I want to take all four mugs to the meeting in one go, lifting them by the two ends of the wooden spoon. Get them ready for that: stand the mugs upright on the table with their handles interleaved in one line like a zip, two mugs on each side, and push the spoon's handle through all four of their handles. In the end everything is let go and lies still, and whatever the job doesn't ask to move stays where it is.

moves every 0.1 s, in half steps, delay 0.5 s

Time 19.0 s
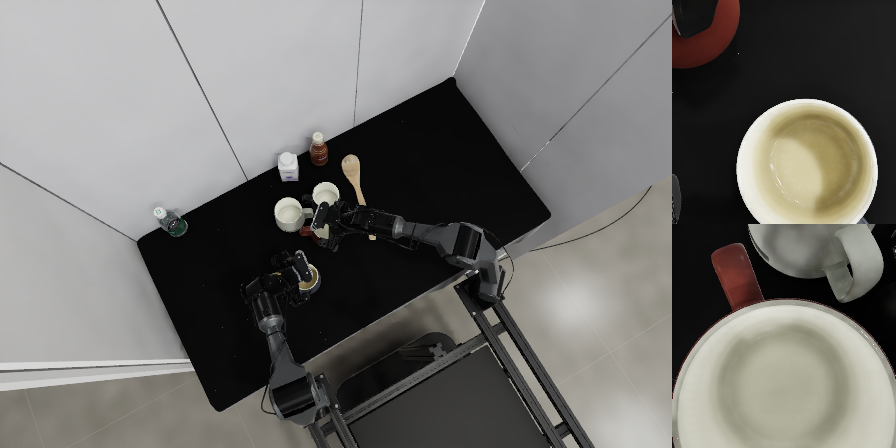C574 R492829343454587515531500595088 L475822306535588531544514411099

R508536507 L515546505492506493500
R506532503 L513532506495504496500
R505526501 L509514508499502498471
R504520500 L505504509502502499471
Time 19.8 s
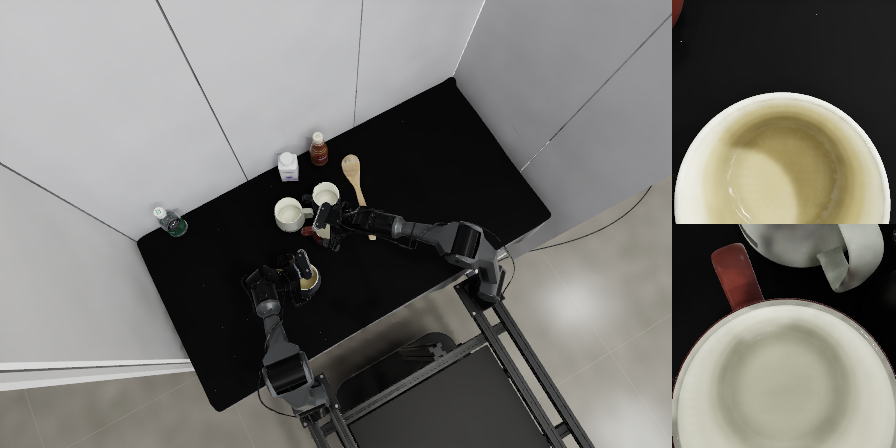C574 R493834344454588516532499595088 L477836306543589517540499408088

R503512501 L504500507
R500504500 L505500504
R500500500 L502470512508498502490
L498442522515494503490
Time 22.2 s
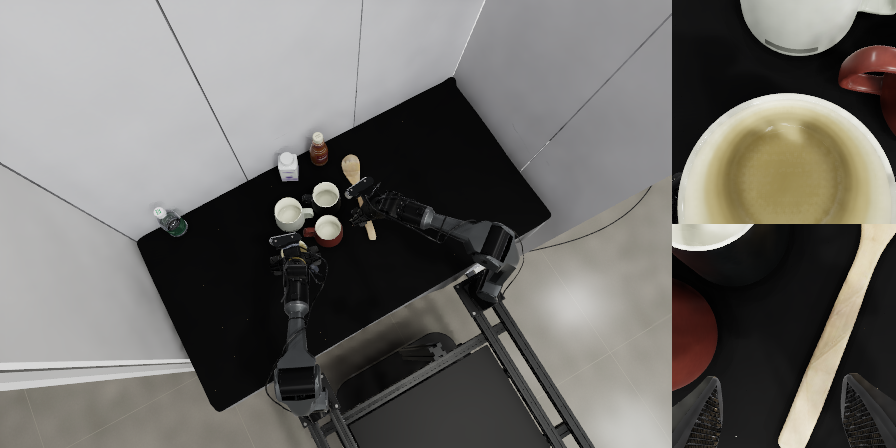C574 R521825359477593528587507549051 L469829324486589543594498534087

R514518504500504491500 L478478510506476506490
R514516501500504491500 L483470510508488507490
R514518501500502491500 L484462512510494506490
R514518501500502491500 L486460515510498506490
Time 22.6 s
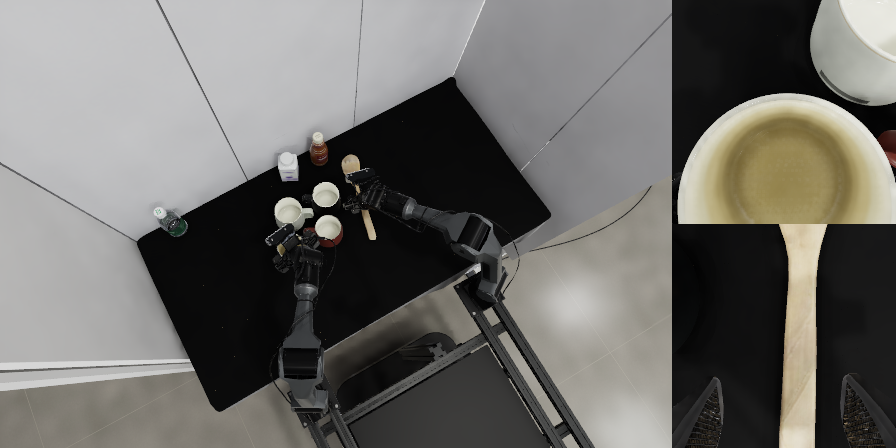C574 R521836366488595529596503529051 L466831329469589532570498571087

R513516499500502491500 L486460515510498506490
R512514498498502492500 L485462513510500506490
R510510497497502495500 L485468511510500506490
R507506496 L490476506506500503490
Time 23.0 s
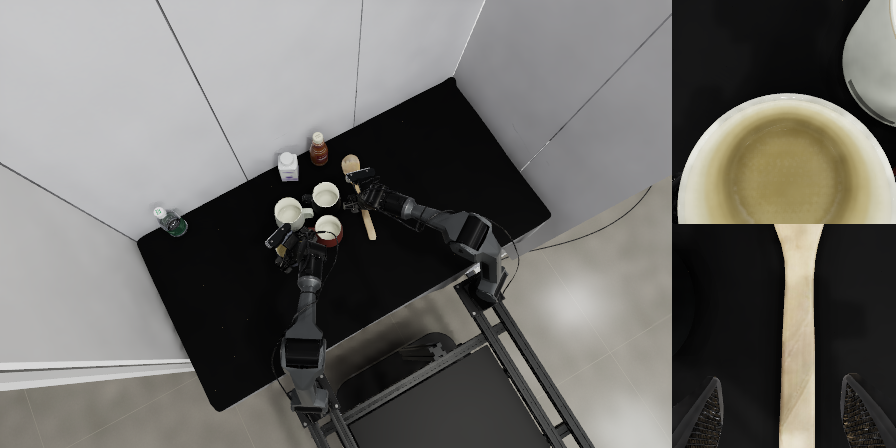C574 R521836367488595530596503527051 L465833328466590527563501578087

R505502497 L493480504505498501490
R503502498 L495486503
L496494500
hold
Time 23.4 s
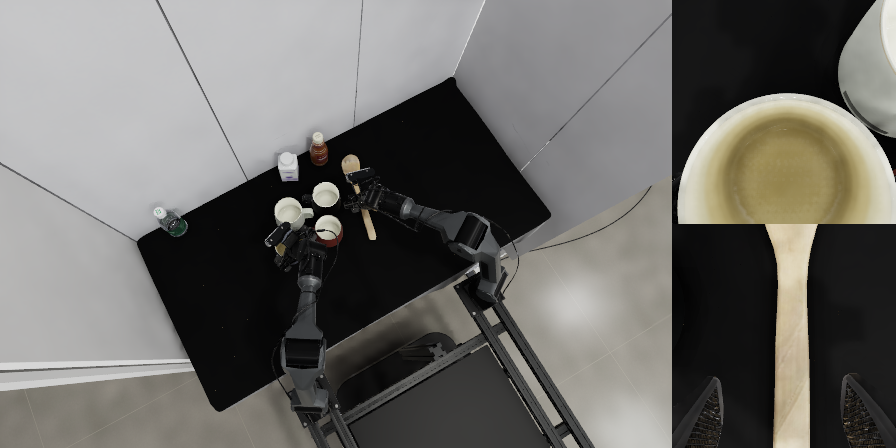C574 R522837367491595530596501527051 L464831329464589529563500577087

hold
hold
hold
hold
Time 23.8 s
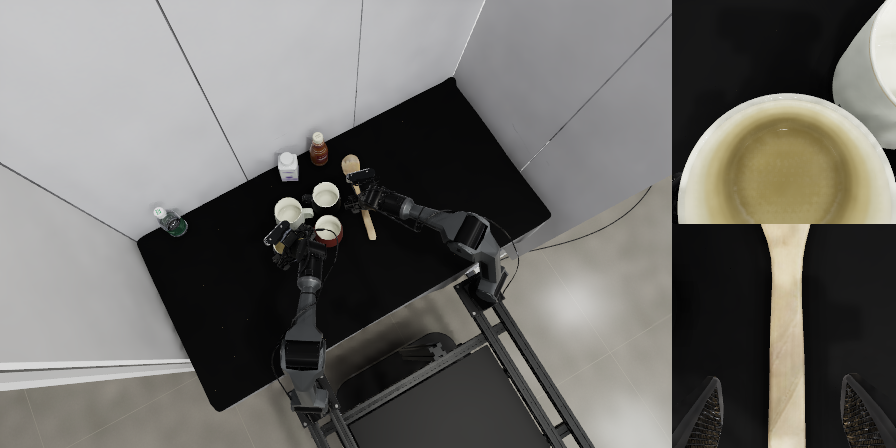C574 R522838367492595530596500527051 L464828330463588531563499578087

L503504501
L504508500
L508518502
L514530504497502499490
L516538504
L520546503495504499490
R503510498 L517544502495504499490
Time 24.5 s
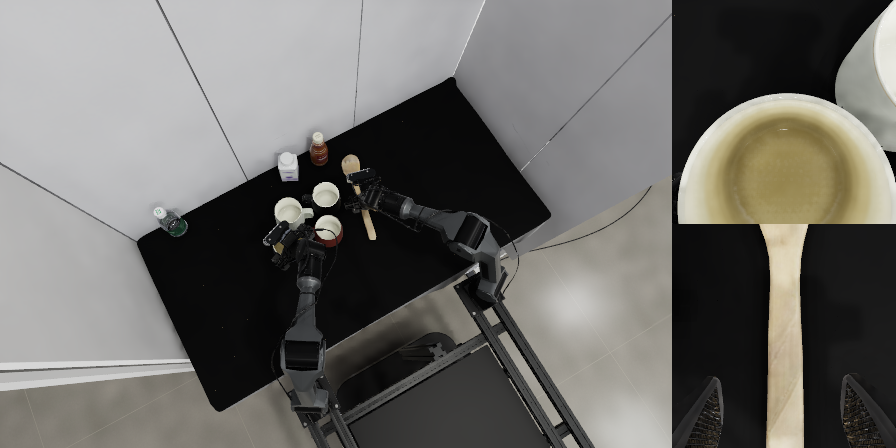C574 R523838367492595530596500526051 L463828330463588531562499578087

R505522497499500498500 L514538501496504500490
R505540497 L512530500
R497550502 L510524501
R493558504 L509522500496504500490
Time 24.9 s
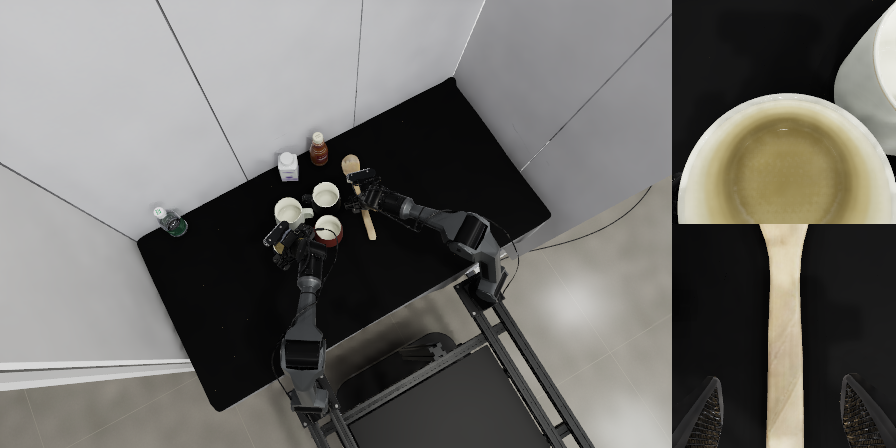C574 R523838367492595530596500526051 L464830331463587531561498579087

R494560506 L511522499496504500490
R495548507 L511522499495504499490
R493538508 L509520500
R493524508 L506520499497502499514
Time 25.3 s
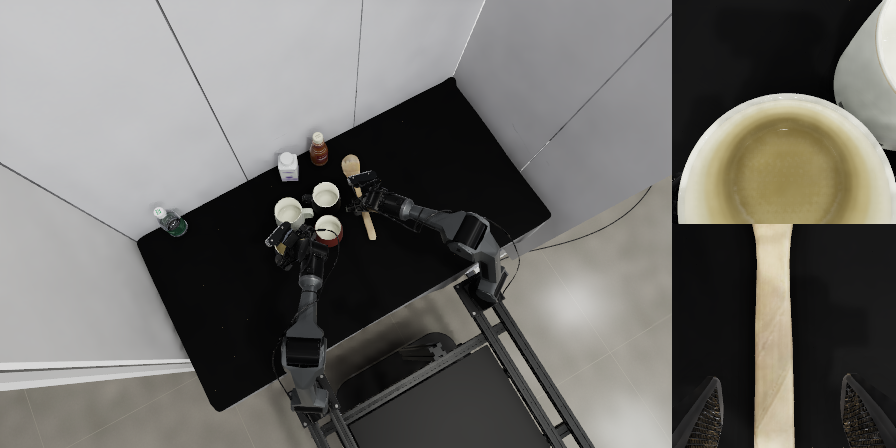C574 R524843366494596528597499526051 L464832331463587531561498579087

R493516508 L503520498497500499510
R497516506502498499460 L503514498497500499506
R499514503502498499460 L501514493
R498514501502498499463 L501516493
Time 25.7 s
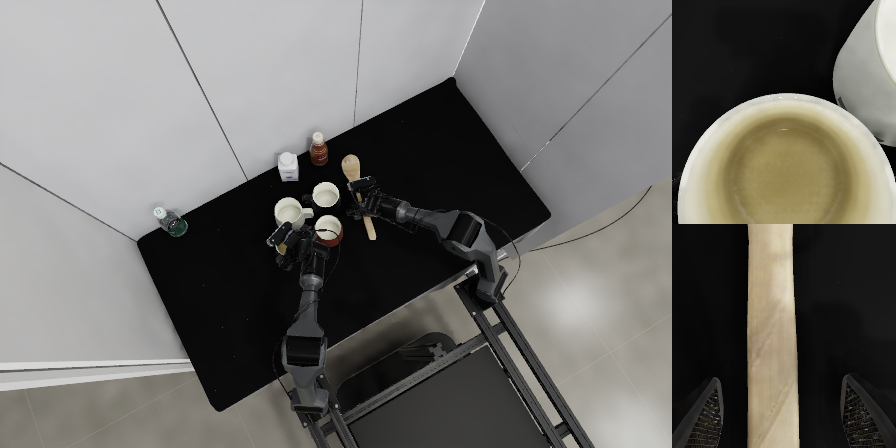C574 R525852365494596527597499526051 L465834331463588530562500578087

R497516499500498500479 L502516492
R497516499500498500479 L502516492
R497514499499498498479 L501516493
R499514498 L500492496499498498500
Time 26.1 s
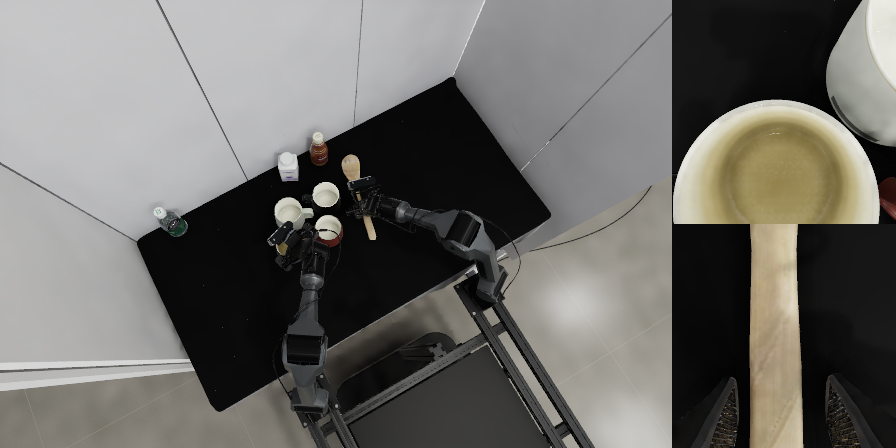C574 R524852367493595529597499526023 L465834332463588531563499578096

R501512497 L498466501503498498500
R501512497 L505436497504506502500
R501512497 L510408494503512505500
R492486502502500503490 L528394480498536517500
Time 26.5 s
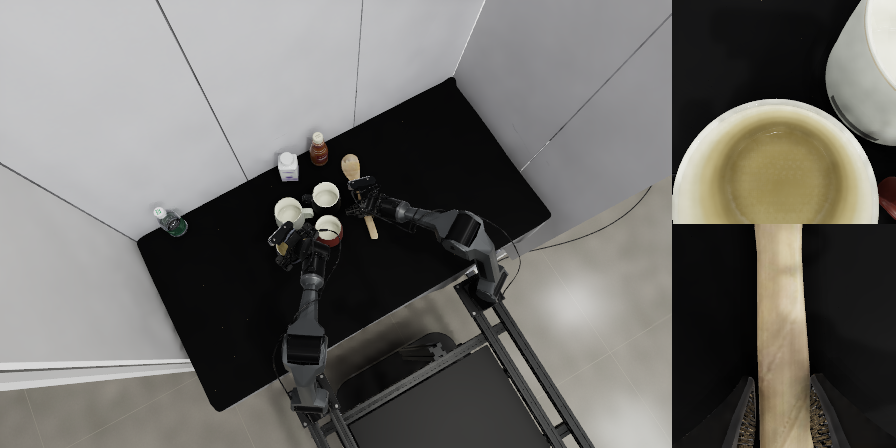C574 R524852367492595530597500526023 L465835332463588531563499577096

R485460506504498507490 L542394465493554525500
R501432490502494508490 L552398454491574537460
R517404474502488508490 L554402446490584547460
R530368448501476513490 L551406441491588553463
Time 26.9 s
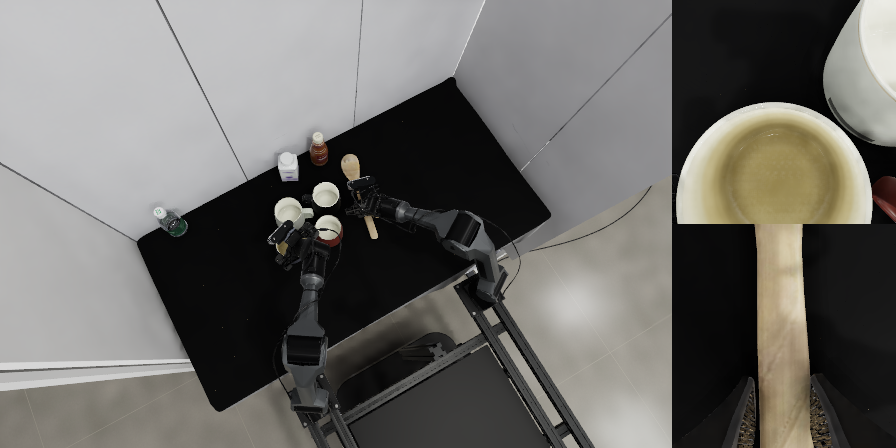C574 R524852367492595530597500526023 L466829332463587533565499576096

R538350430502466520490 L548408438493590557482
R523352415500450525490 L540412433495588560493
R505360407501436530490 L536416434497586564500
R483374401503422530490 L530422432498584565500
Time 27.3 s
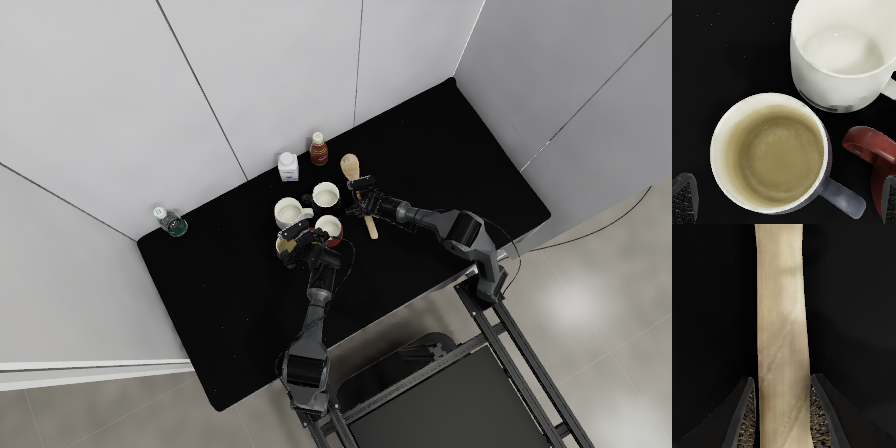C574 R524848366490595530596502528023 L475813326463582544587514547064

R471382397504414532490 L527424430500582569500
R466390395510412534490 L519430429502578572500
R467392394513410534490 L514434428505576573500
R467400394516412537490 L505440428509574576500
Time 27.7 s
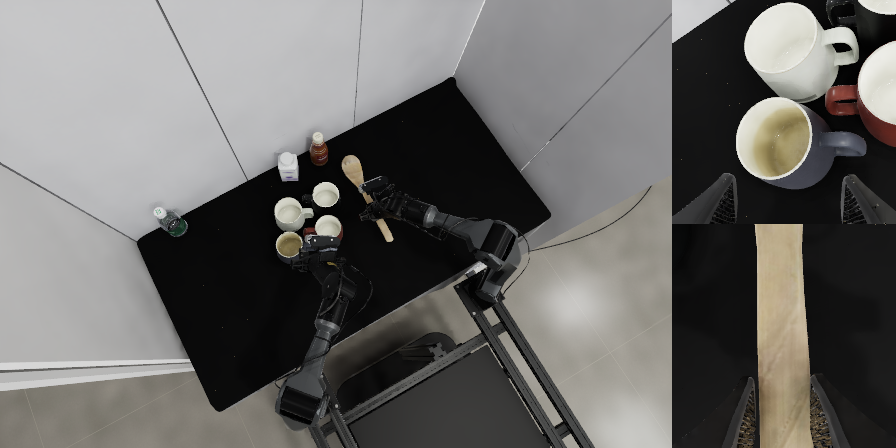C574 R529827355474593525587511549023 L483798316466572560590544499046

R467406394517410538490 L502444427510572577500
R467418394519412542490 L497450430514568582500
R467428394520412544490 L495454434517566582500
R470442402520418544490 L486464439521560582500
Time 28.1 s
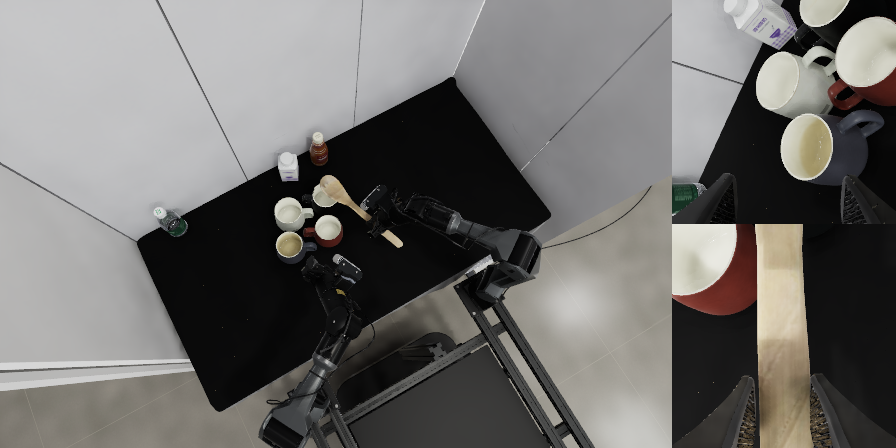C574 R524813340451587509553521582023 L489787306474559576558573463046

R469450409518424543490 L483470445523554581500
R477456431514442536490 L486480467521542566500
R484462447510458529490 L490488487519532554500
R492470466506476519490 L496494505512520533500
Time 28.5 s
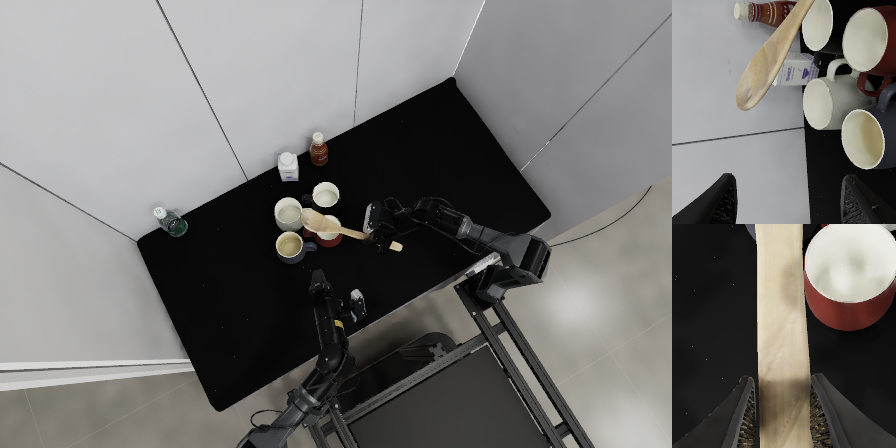C574 R519804325437576489505519598023 L490778294486544589504590456046

R498472476502486512490 L502504515505512518500
R499474482500492509490 L502504512501506506500
R500474484499494507490 L503506505
R501474486499494507490 L503506501
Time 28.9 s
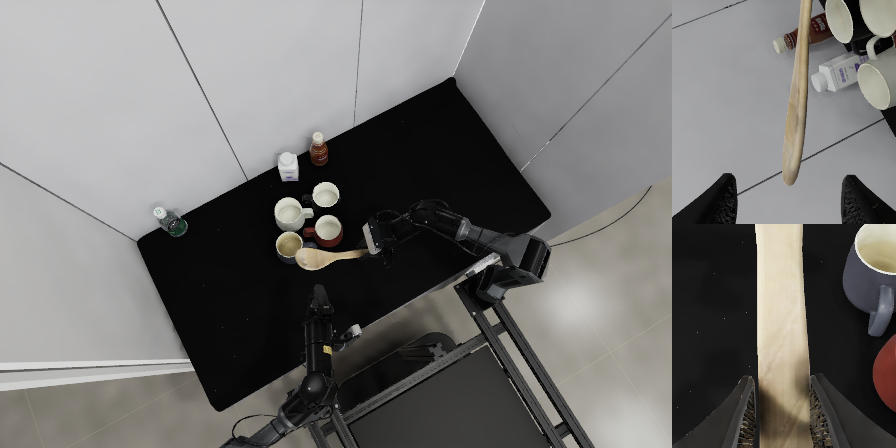C574 R514801315431566472470509595023 L488774287497530595459587471046

R501474486499494507490 L503508501
R500476488499496507490 L503508501
R500478491501498506490 L500508500
R500482496 L500506500
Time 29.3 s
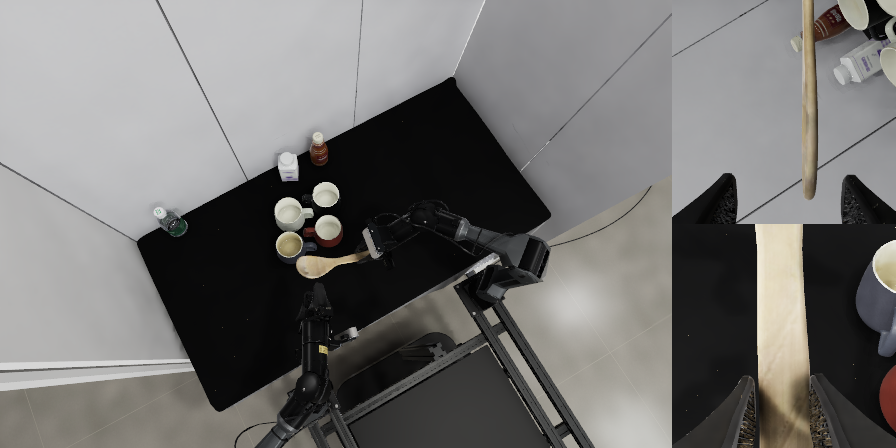C574 R514801314430565470466507594023 L487773289499526596451584477046

R499488498 L501504502
R500494500
hold
hold
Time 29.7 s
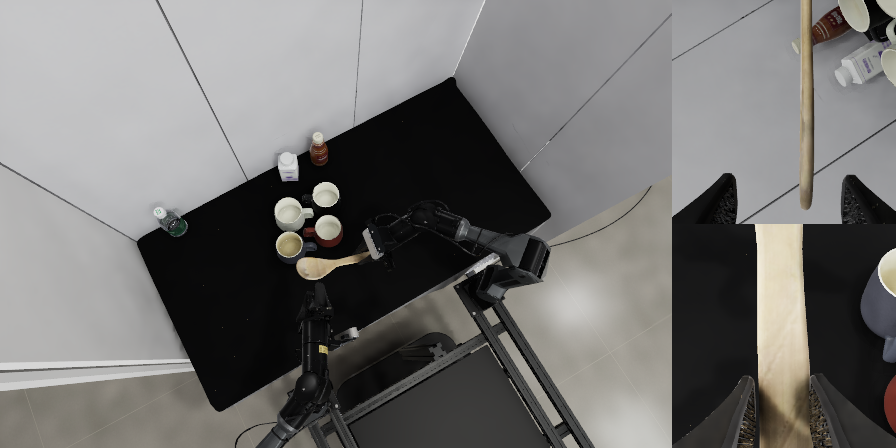C574 R514799312430564468464507593023 L487774289499527596451584476046

hold
hold
L500500509501498502494
L502498515503498501494
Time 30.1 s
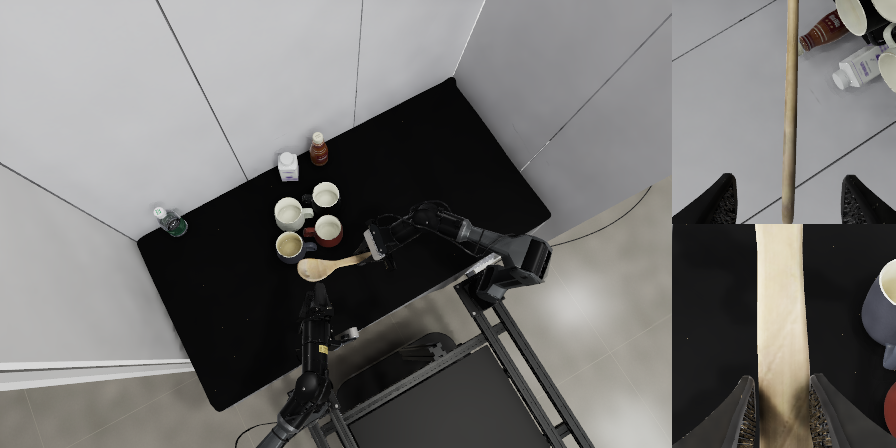C574 R514798312429563468464506593023 L488774289500527596451584476046

L502498536503498501492
L501498555505498501494
L502504564504500502492
L502510564503500501494
L502506547
L501500534
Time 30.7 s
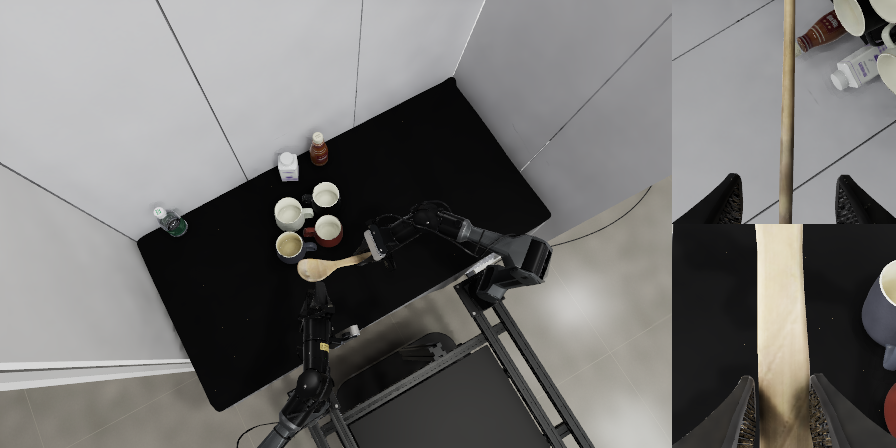C574 R514798312429563468464506593022 L488775292498528596451583475039

L499492519504502500469
L500488509504502500469
L499488503504500500483
L498488501503500501495
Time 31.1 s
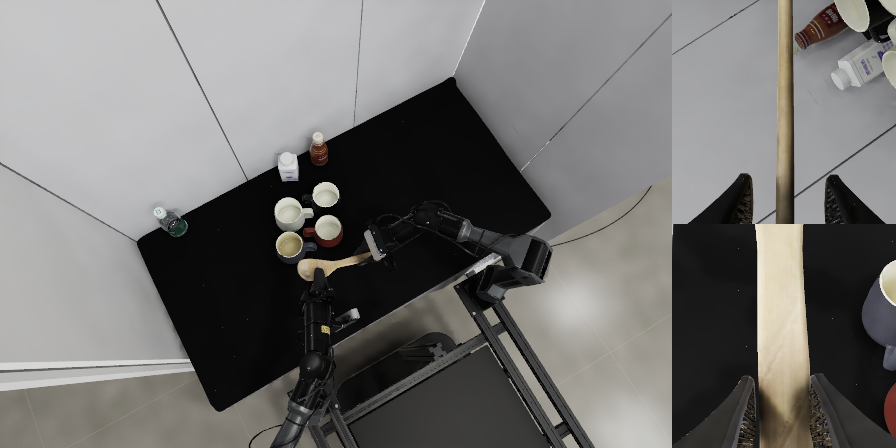C574 R514798312429563468464506593022 L488779302497528596450582474031

L498490501502500499495
L498490501502500499495
L500488500
L500490500
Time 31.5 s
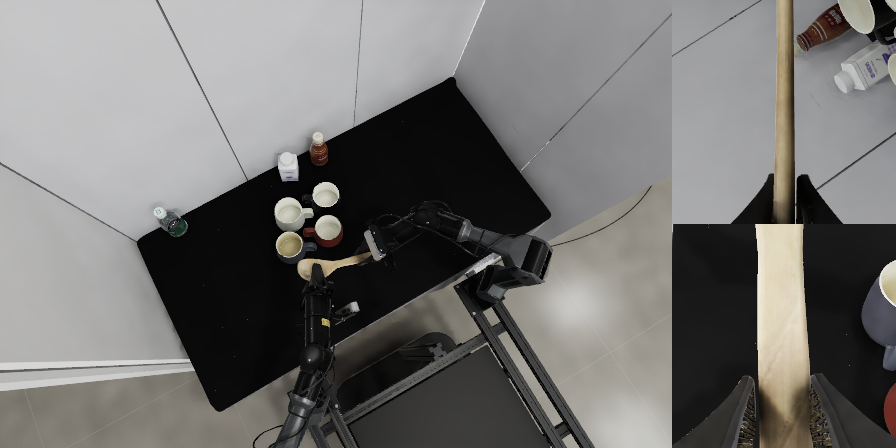C574 R514798312429563468464506593023 L488779304498528596449583475006

L500492500
L500494500
L500494500
L500494500
L498494501
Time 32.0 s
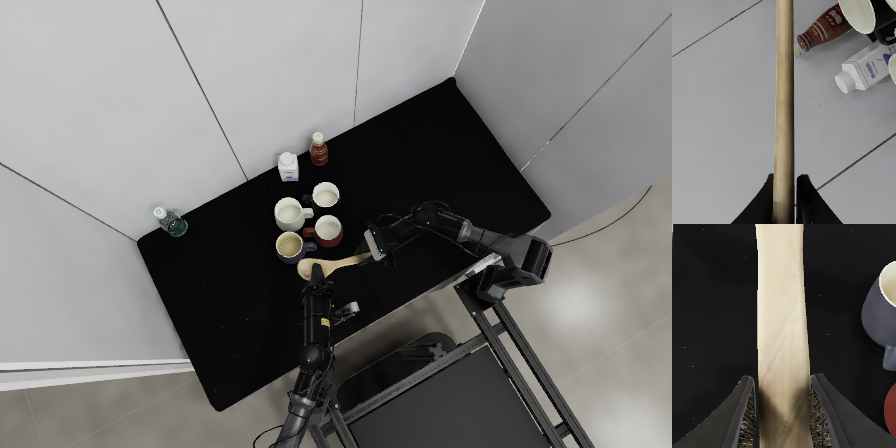C574 R514797312429563468464506593022 L488778304498528596449582475006

L498496501
hold
hold
hold
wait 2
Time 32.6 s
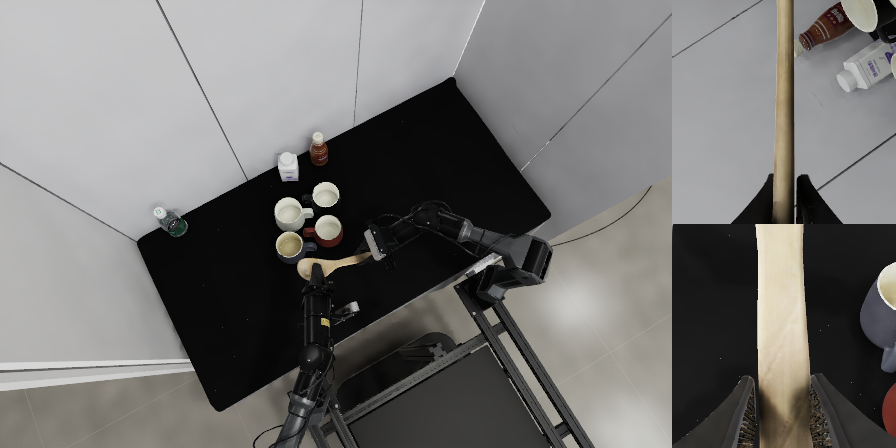C574 R514797312428562469464506593022 L488778304498527596449582475006

R500502500499498498524
R500502500499500498524
R500502500499500498519
L501508497
L501510497
L501510497
L500510500
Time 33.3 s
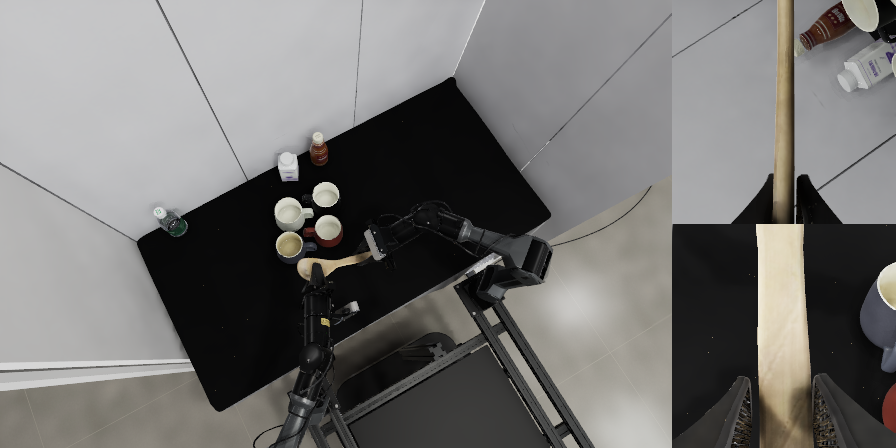C574 R514797312429563469464506593042 L488777304498526596450583476006

L500510500
L500508500
L500506500
L499504498
R507484505502500503500
R514468508503500505500
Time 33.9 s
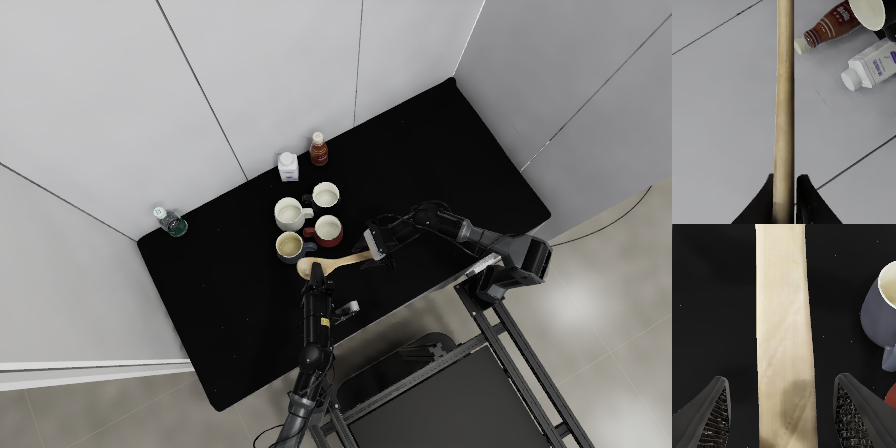C574 R514797312429563469464506593045 L488777304498526596450583476006

R536464503506500503500 L499504494500496491495
R559464499512502500500 L496506489497494483495
R587472483523506501540 L491530475492484461495
R606482467535512501540 L487552466483476443495
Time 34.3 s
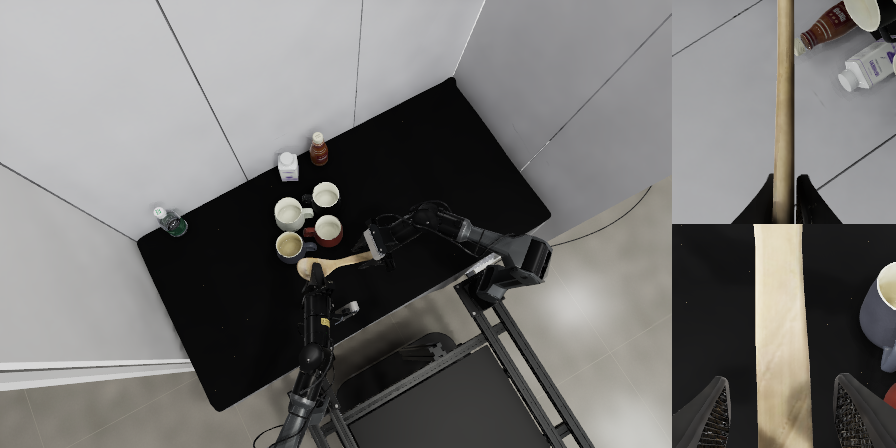C574 R514797312429563468464506593045 L488778304498527596449583475006

R613486463543514510540 L485570453477466423495
R608480471548516523522 L485578446475460415495
R577484486537514525509 L486584439474456414495
R549490497526510522500 L487588436473452412495
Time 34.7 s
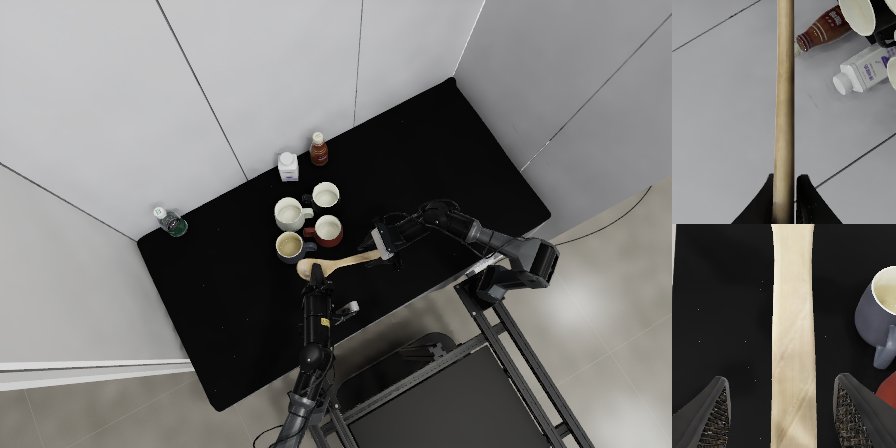C574 R521791312428564472464500593059 L488780303497530596455585472006

R523496503514506513500 L488588431472450415495
R508498502507504508500 L492588429470446416495
R501496502503502505500 L493590423469444421495
R498496501501502506500 L494592421468440424495
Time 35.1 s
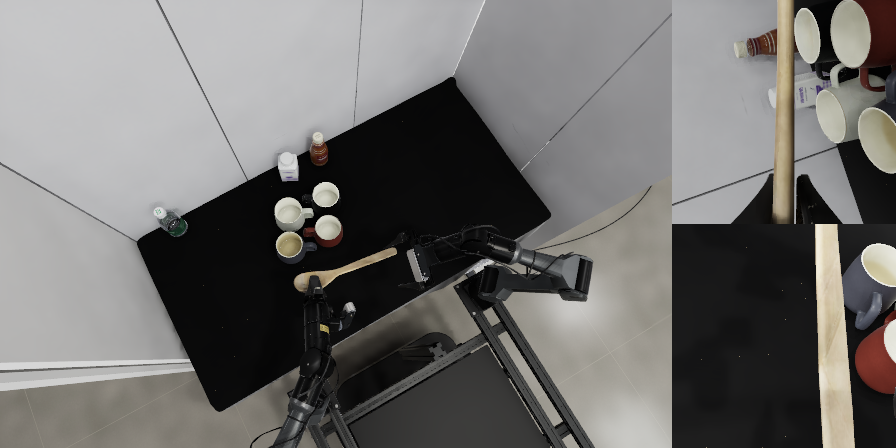C574 R540789305423563492470475592100 L486793296494544589500590456006

R499496503501502506500 L494592416466436428495
R498496501 L494592413465434430495
L496592408464430433495
L497590403462430437495
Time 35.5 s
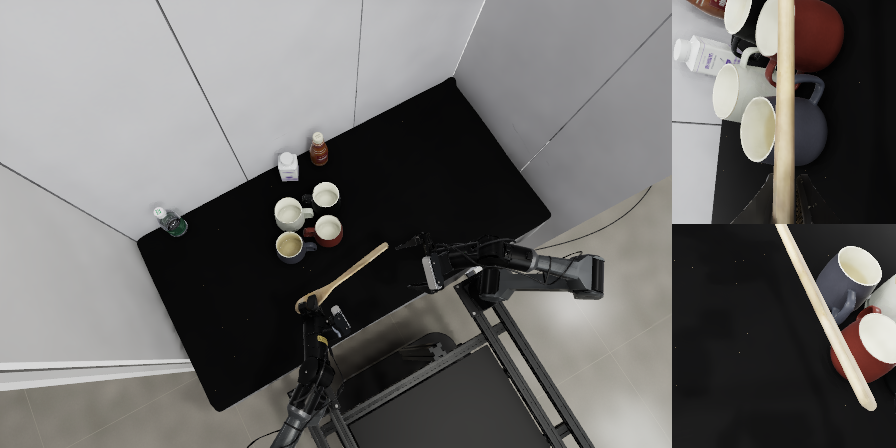C574 R543788305420560497473469591100 L485808285494561579551570450006

L499586409462430446495
L498584416463434455495
L497570451471448468495
L499558482479464480495
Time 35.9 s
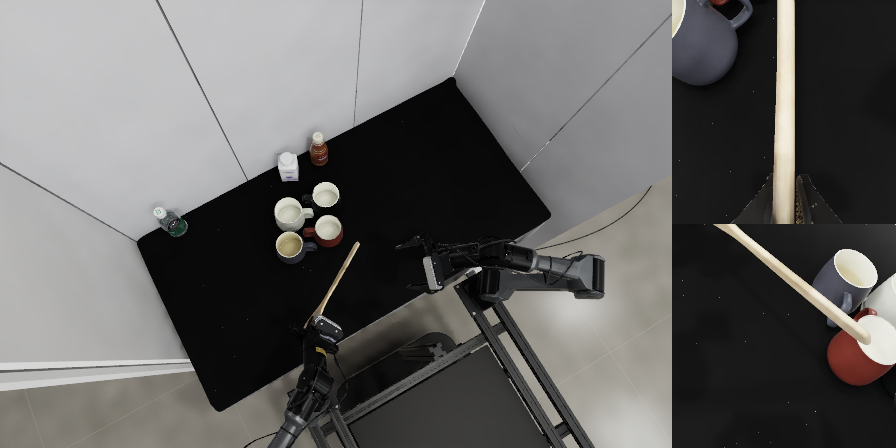C574 R542788305419559498474468591100 L484824271495577564588534466006

L500536509489482488495
L502520524497494495495
L502508520
L501504511
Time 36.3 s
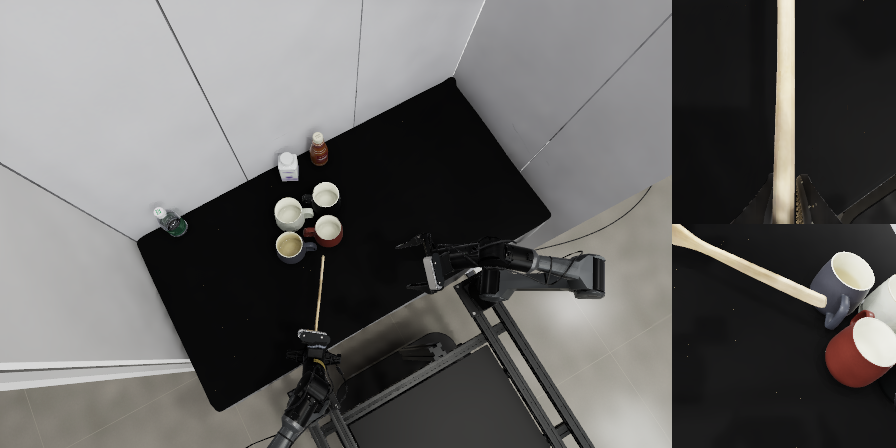C574 R542788305419558498475468591100 L484837258497589545600505497006

hold
hold
hold
hold
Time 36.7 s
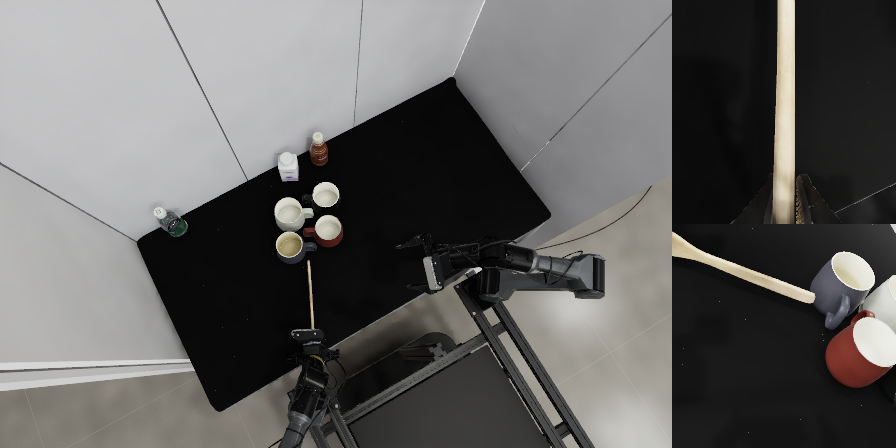C574 R542788305419558498475468591100 L483842260497591541600500506006

hold
hold
hold
hold
L500500504
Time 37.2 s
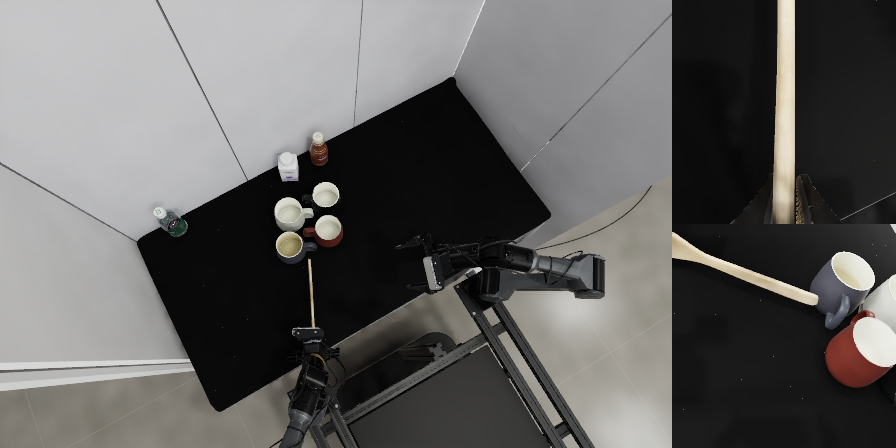C574 R542788305419558498475468591100 L483842260498591541600500505006

L500498509
L499500519
L498498529501502502495
L500496532
L502492531
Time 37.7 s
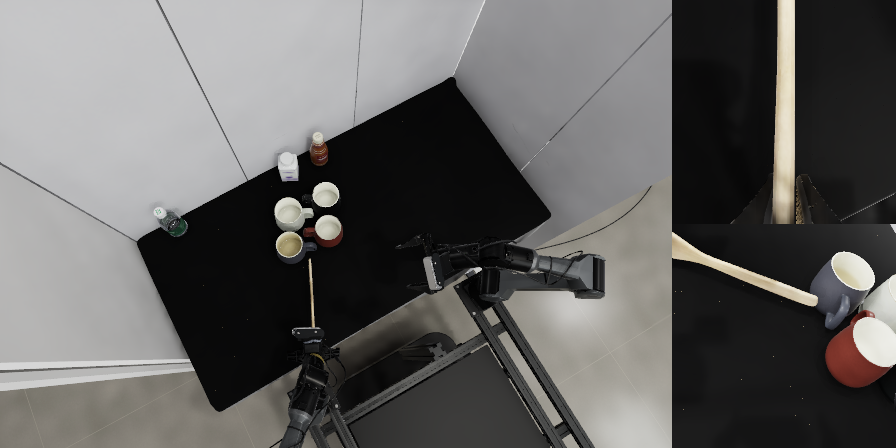C574 R542788305419558498475468591100 L483842260497591541600500505006

L501488522
L502488515
L502488512
L503488510
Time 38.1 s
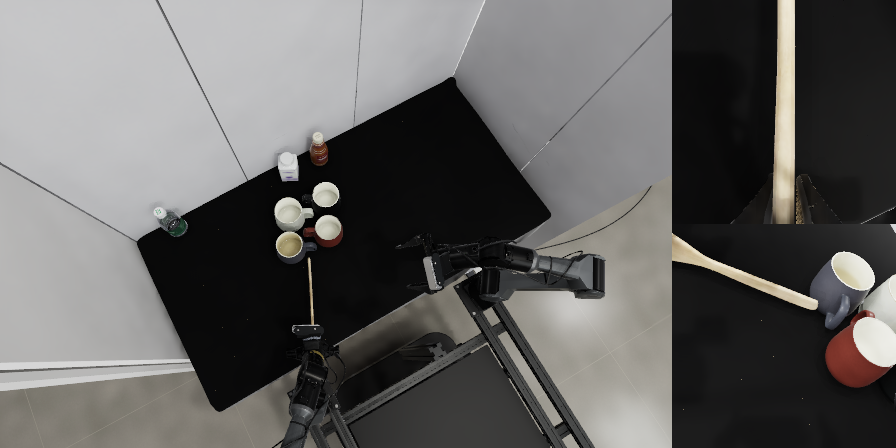C574 R542788305419558498475468591100 L483844263497592539600502505006

L501488511
L503490510
L502492515
L501494518
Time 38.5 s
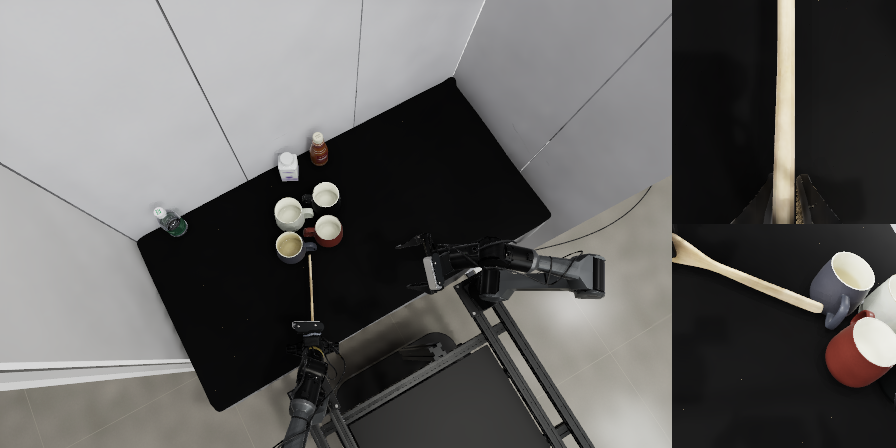C574 R542788305419558498475468591100 L483844264497592539600502504006

L500496532
L500496544
L498496557
L499498563
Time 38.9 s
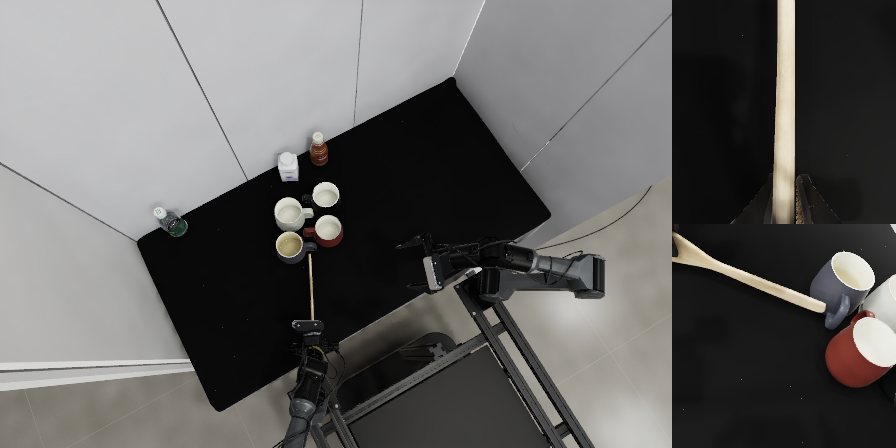C574 R542788305419558498475468591100 L483843265497591540600502504006

L498498565
L498498565
L498496565
L498498565
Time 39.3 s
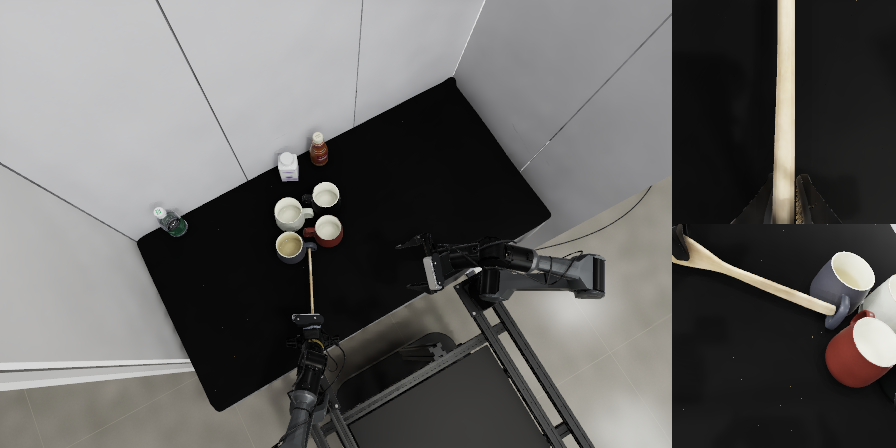C574 R542788305419558498475468591100 L483842271497592540600502505006

L496496566
L496498566503500501495
L497498564
L497498564
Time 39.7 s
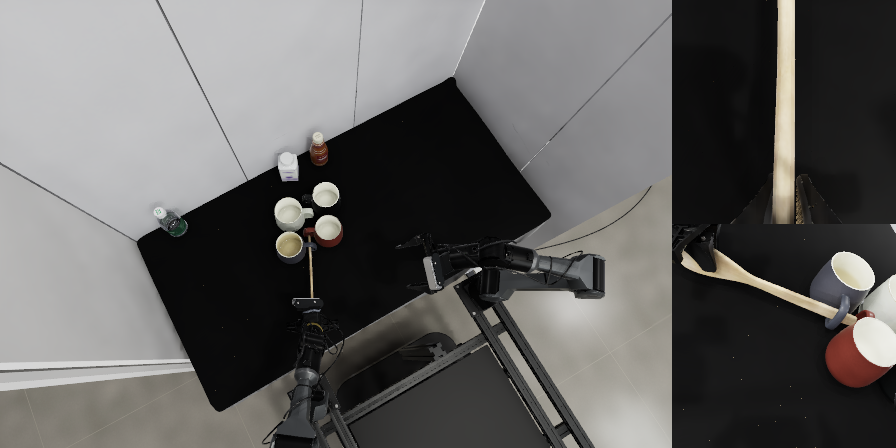C574 R542788305419558498475468591100 L482843282497592539600502504006

L496498562
L496498562
L496498562
L496498562
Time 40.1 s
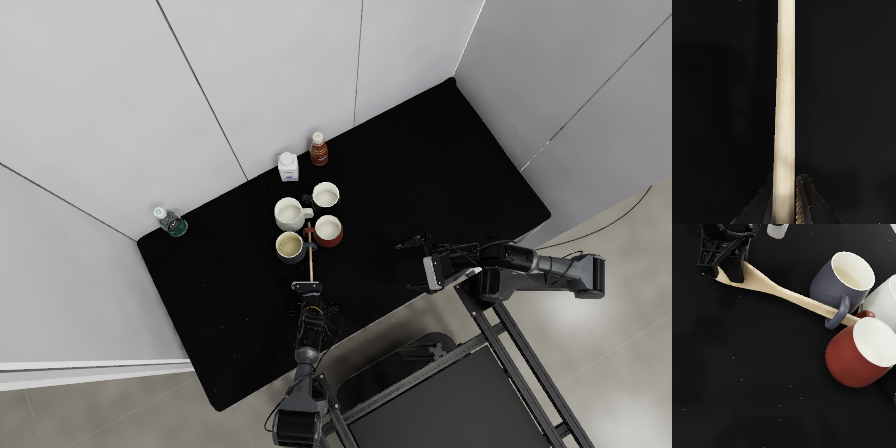C574 R542788305419558498475468591100 L482843293497592539600502504006

L496498562
L497498559
L497498555
L496498550
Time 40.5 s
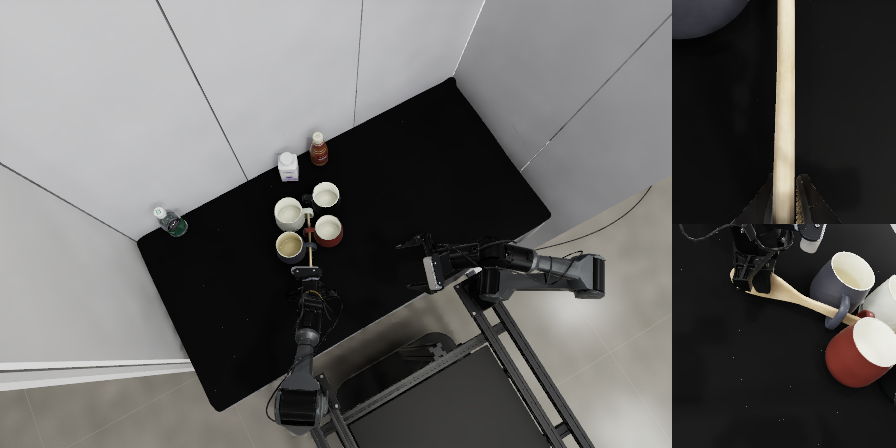C574 R542788305419558498475468591100 L481843303496592540600502504006

L496498537
L498498524499500498495
L499500510
hold
